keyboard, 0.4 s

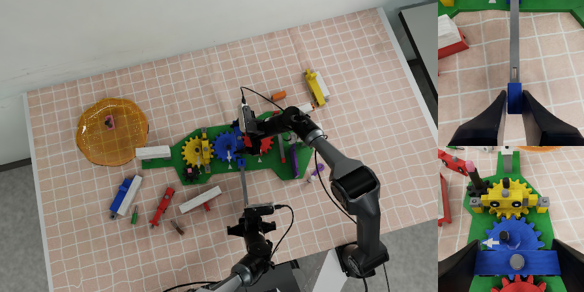R 56 1095 314, -72 69 -9, -11 1 99, 83. L 94 1133 68, -5 86 50, 99 0 10, 17. Camera 1180, 0 97 26, 100 0 0

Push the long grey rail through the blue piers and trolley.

R> d2 f11 w2 x3 L> x17
